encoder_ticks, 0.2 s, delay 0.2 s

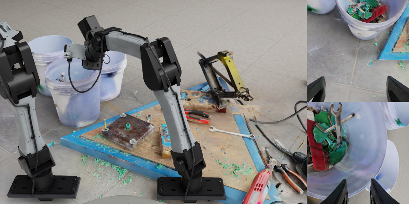R joints 44 116 109 -36 9 -59, 419 144 226, 63 40 -67, 73 0 68, 28. L joints 44 87 102 -92 32 65, 261 359 292, 50 -24 -83, -42 -91 1, 73. Camera -747 -125 835, 83 1 -56, 2 -100 0
2553,3363,3285,1638,2150,1375,28,2552,3042,3205,1004,2407,2792,73

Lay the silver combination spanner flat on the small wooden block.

2487,3193,3064,1733,2099,1341,28,2552,3042,3205,1004,2407,2792,74
